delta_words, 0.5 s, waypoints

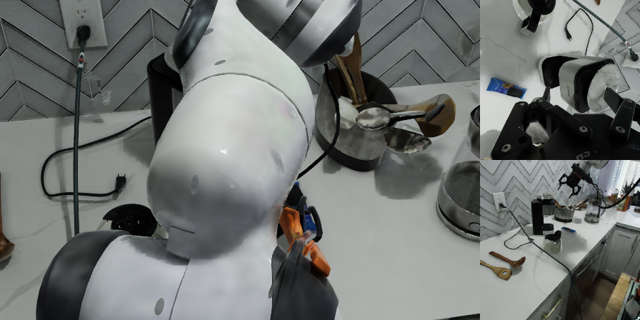R 7 564 801, -40 84 36, -58 -54 61, 88. Camera 879, 1 68 74, 100 -1 0

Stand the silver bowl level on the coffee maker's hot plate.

R right 36 up 32 away 45 tipaway 6 ccw 7 tipleft 4 open 1
